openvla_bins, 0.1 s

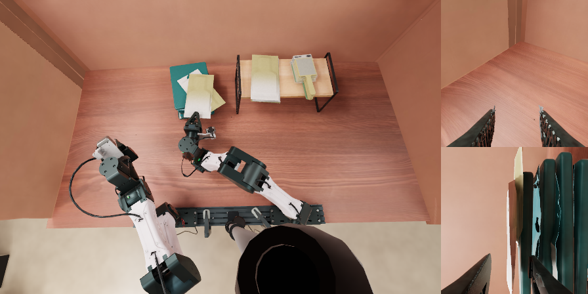R -105 -135 878, 10 -94 31, 2 32 95, 32. L -385 -6 723, -57 -64 52, 80 -58 17, 39. Camera 900, -2 -31 -95

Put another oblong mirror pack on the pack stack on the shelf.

128 128 128 128 128 128 89 128 128 128 128 128 128 110
